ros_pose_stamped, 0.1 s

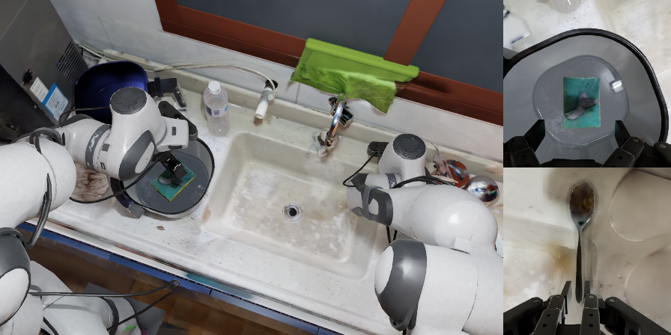R 575 -293 14, 5 -10 -99, 20 -97 11, 19. L 422 291 141, 3 -3 -100, -42 -91 1, 86. Camera 87 -59 1193, 35 12 -93, 32 -95 0
right_pose: {position: {x: 0.5747, y: -0.2932, z: 0.0137}, orientation: {x: 0.993, y: 0.104, z: 0.018, w: 0.051}}
right_gripper: {position: 0.0191}
left_pose: {position: {x: 0.4220, y: 0.2909, z: 0.1407}, orientation: {x: 0.977, y: -0.214, z: 0.018, w: 0.010}}
left_gripper: {position: 0.0863}

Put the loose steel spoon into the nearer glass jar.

right_pose: {position: {x: 0.5865, y: -0.2927, z: 0.0048}, orientation: {x: 0.992, y: 0.106, z: 0.031, w: 0.052}}
right_gripper: {position: 0.0189}
left_pose: {position: {x: 0.4176, y: 0.2925, z: 0.1619}, orientation: {x: 0.979, y: -0.205, z: 0.017, w: 0.004}}
left_gripper: {position: 0.0861}
